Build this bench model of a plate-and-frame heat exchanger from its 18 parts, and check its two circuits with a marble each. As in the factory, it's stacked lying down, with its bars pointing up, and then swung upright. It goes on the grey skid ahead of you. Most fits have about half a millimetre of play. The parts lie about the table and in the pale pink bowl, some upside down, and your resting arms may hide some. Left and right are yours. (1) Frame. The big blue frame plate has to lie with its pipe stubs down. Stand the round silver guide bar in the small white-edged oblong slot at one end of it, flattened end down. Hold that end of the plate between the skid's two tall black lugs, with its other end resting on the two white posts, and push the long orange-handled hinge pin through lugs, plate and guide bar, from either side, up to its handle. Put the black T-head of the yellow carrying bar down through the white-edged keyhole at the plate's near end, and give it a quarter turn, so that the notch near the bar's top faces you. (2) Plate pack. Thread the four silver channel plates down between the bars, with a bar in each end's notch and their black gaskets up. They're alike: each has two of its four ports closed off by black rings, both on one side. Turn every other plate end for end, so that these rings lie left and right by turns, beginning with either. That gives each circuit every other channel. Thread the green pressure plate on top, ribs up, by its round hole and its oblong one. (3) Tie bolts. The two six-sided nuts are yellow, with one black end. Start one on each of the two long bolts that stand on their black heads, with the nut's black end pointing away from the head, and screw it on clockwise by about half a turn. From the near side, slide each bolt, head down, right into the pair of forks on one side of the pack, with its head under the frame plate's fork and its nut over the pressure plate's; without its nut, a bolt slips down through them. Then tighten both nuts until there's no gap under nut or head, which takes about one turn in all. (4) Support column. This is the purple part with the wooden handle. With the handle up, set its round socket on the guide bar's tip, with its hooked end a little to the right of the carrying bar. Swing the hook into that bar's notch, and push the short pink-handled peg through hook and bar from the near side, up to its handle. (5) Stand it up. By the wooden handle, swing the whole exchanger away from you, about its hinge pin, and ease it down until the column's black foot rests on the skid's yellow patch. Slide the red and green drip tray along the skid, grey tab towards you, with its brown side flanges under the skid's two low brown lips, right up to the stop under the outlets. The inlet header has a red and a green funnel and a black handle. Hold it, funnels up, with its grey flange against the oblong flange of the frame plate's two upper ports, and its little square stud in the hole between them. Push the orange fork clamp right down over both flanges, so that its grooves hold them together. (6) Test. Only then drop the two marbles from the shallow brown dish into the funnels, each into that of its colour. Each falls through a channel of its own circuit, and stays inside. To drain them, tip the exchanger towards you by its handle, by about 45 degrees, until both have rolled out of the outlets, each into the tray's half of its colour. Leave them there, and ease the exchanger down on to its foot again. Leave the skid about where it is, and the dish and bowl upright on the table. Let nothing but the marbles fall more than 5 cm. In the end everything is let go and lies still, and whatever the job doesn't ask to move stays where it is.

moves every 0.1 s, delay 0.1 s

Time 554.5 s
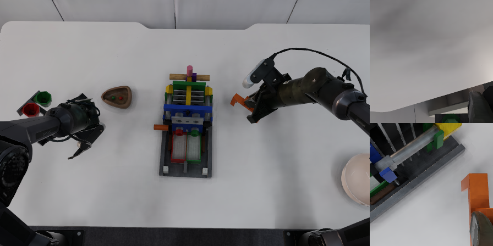C567 R542680343454585526561509579008 L415688332440575530445489417017

R494488489501490507493 L524491478499510501490
R494487490501489508493 L527492476499511500490
R493485489502487509493 L532492472499513499490
R494487490501490508493 L523494478499509499490
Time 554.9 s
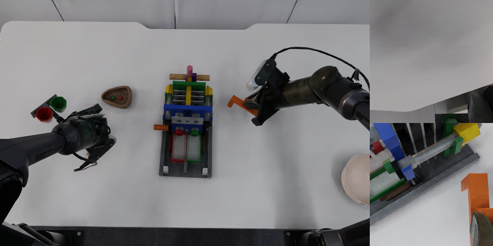C567 R541677340445581522551511585008 L425686326446576537433489426017

R493485492503490508493 L523496477499509499490
R492483493504490509493 L526497474499511498490
R491480493505488511493 L531497471499514497490
R493484494504491509493 L520498479499509498490
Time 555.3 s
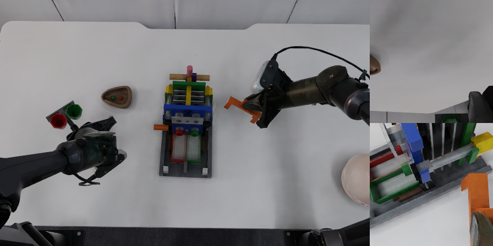C567 R539674338437575519541512591008 L435685319454577544423491436017

R494482494505491509493 L522498479499509497490
R494479495506491510493 L527499477499511496490
R493477494507490511493 L533499474499513495490
R494481495505492508493 L536500475498514495490
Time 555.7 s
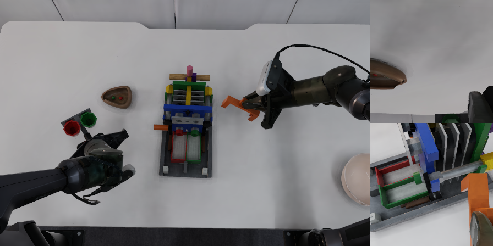C567 R537670337429568517532509594008 L444684313463579549415494447017

R496486497503495505493 L537499476497514495490
R498490498501497503493 L539499477497514495490
R498491499501498503493 L527498484498510496490
R498492498501498503493 L530496487497510496490
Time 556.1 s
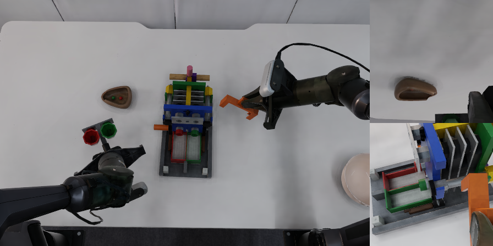C567 R537669337427566516529508596008 L455685307475582551409497460017

R498492498500499503493 L535494487497511496490
R499493499 L543492486496513496490
R499495499 L532494489497510497490
R500497500 L532495490497510499490
